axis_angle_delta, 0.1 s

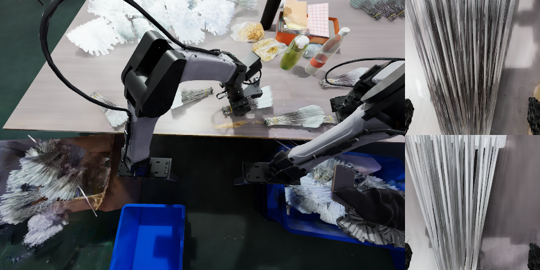R 231 -555 33, -5 -37 -93, -100 5 4, 94. L 288 -134 32, 9 -32 -94, -96 -30 0, 94. Camera -73 -1 560, 37 4 -93, 5 -100 -2

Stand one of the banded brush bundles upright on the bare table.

right position: 0.9 -0.4 -0.6; rotation: 0.00 -0.67 0.74 2.8
left position: 0.2 -0.2 -0.9; rotation: -0.97 -0.24 0.03 1.2
